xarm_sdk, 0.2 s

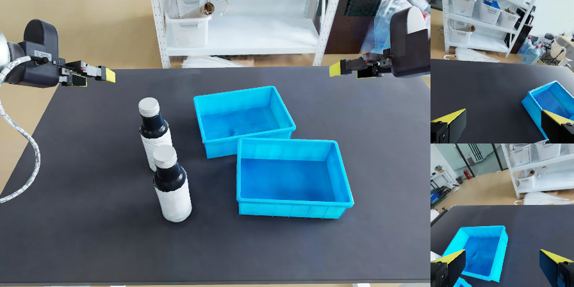R 696 -243 216, 57 53 -63, 39 -85 -36, 85. L 704 291 206, 59 -49 -64, -34 -87 36, 85. Camera 176 31 589, 66 1 -75, -1 -100 -2
right.set_servo_cartesian([695.8, -243.3, 215.8, -150.5, -43.5, 3.6])
right.set_gripper_position(850)
left.set_servo_cartesian([704.3, 291.0, 206.1, 150.8, -42.9, -0.6])
left.set_gripper_position(850)

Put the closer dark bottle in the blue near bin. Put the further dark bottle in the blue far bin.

right.set_servo_cartesian([664.0, -195.0, 219.0, -155.5, -43.3, 12.5])
left.set_servo_cartesian([693.3, 282.7, 211.3, 153.6, -44.2, -6.6])
